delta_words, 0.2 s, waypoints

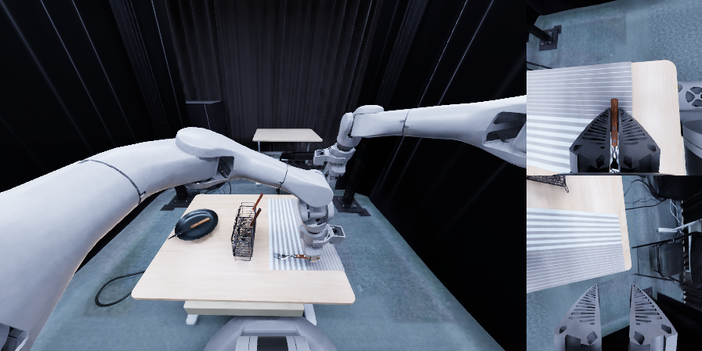R 311 408 628, 2 93 36, 15 -36 92, 73. L 197 595 363, 17 97 18, -2 19 -98, 15. Base. Camera 626, 0 50 87, 100 0 0

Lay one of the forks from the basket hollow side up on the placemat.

R right 0 open 1 L down 3 close 15 B500500500
